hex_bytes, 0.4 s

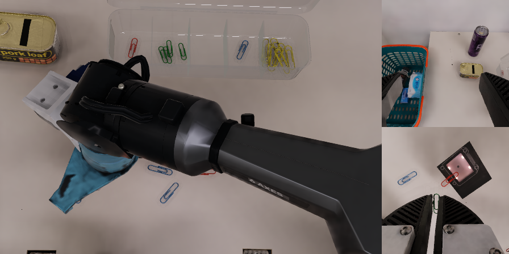R -54 640 178, -6 99 8, 61 -3 79, 6. L -303 360 203, -1 60 80, 100 -2 3, 94. Camera 699, 7 94 34, 100 -7 0

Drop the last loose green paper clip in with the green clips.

841AD07627178D39D5FA6800800800800800800000
